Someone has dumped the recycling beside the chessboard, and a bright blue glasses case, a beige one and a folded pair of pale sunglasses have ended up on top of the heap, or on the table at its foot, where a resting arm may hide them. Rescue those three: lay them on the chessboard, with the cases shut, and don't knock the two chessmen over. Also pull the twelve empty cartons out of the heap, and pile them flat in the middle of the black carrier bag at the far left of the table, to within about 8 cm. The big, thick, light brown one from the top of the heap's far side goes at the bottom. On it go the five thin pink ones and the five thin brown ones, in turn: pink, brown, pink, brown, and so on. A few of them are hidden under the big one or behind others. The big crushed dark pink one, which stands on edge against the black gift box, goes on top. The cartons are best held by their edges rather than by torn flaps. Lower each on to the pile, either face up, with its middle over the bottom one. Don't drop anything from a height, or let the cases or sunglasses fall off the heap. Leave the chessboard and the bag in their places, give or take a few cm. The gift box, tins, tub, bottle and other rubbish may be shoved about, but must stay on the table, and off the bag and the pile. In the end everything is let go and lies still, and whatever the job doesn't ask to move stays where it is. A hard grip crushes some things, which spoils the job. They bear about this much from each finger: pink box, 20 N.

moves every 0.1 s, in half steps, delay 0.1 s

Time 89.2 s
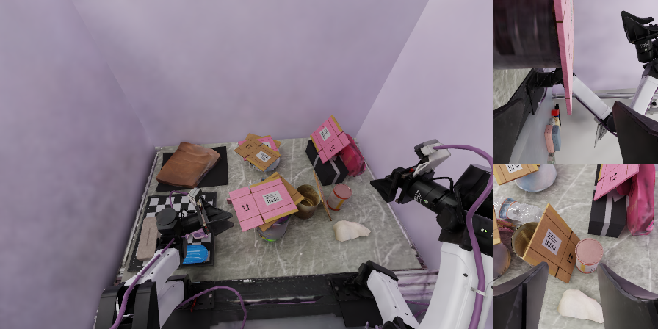C551 R593619334470534589595500532048 L484659322592501539503400495086

L510510482494510498500
L507508487494506498500
L503508492492504497500
L503508492492504497500
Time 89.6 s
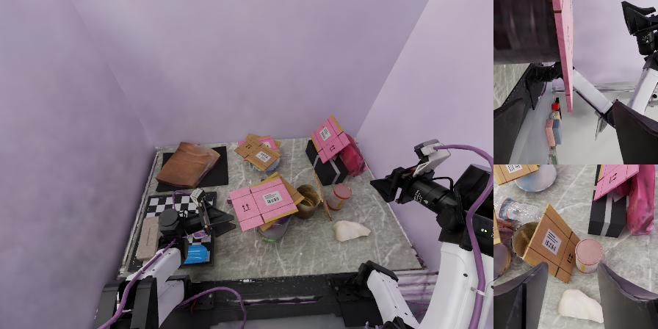C551 R593619334470534589595500532048 L485659321593500536503400493086

L503508492492504499500
L503510492490504499500
L502510494490502499500
L501510496492502499500
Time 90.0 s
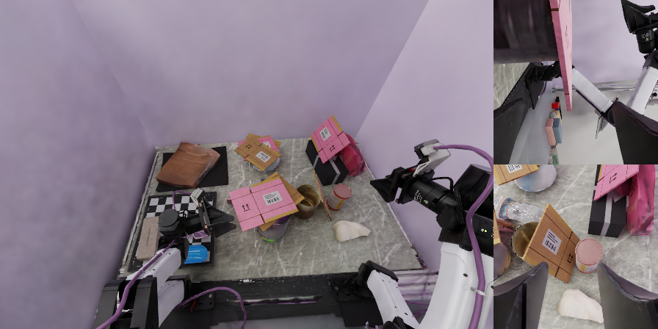C551 R593619334470534589595500532048 L485659320594500535503400494086

L501508498494500500500
hold
hold
hold
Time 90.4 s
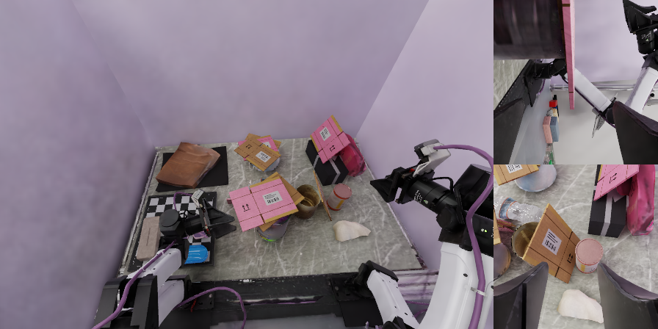C551 R593619334470534589595499532048 L485660320594501535502400497086

hold
hold
hold
hold
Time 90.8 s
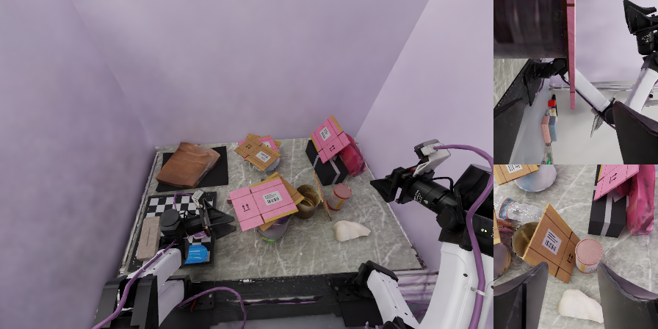C551 R593619334470534589595499532048 L485660320594501535502400498086

L514496507503500499460
L529496514501500498460
L527496514501500498460
L525494524501494498486
